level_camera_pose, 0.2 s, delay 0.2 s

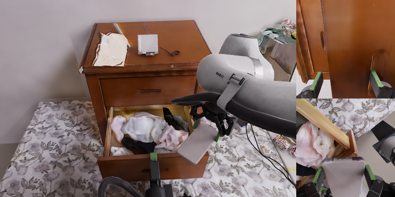R 193 603 464, -16 97 -19, 75 0 -66, 76. L 11 701 419, -5 0 100, 2 100 0, 86. Camera 942, -1 68 73, 100 1 0
R548651366484597481575500434076 L503675355495500600502600500086

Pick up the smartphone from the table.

R548650366484597482575500434036 L503676354495500600500600500086
